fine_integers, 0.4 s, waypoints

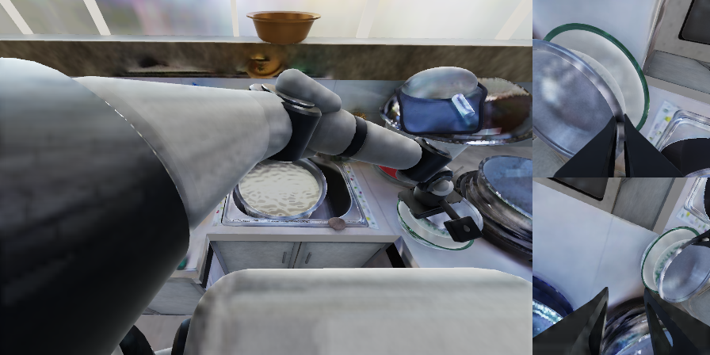R 170 -443 185, 31 12 -94, 89 32 33, 40. L 338 -353 109, 5 -34 -94, -16 93 -34, 6. Base. Camera 64 60 533, 70 -1 -72, -1 -100 1
17022,-44258,18511,16787,23914,4163,3977,33813,-35278,10928,-2644,30643,-5425,639,0,0,0

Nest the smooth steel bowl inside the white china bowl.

17115,-44357,18450,16839,23803,4172,4032,33654,-35746,10851,-2692,30621,-5566,0,0,0,-23
